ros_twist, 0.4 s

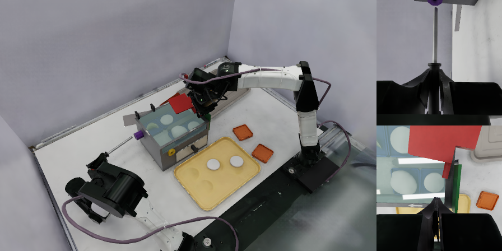R 351 -21 195, 56 1 -83, 0 -100 -2, 0. L 453 354 107, 61 -79 -4, -8 0 -100, 18. Camera -154 415 903, 52 -39 -76, -61 -80 0

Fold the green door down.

right_twist: {linear: {x: 0.004, y: -0.128, z: -0.045}, angular: {x: 0.01, y: 0.00, z: 0.02}}
right_gripper: {position: 0.000}
left_twist: {linear: {x: 0.000, y: 0.000, z: 0.000}, angular: {x: 0.00, y: 0.00, z: 0.00}}
left_gripper: {position: 0.000}
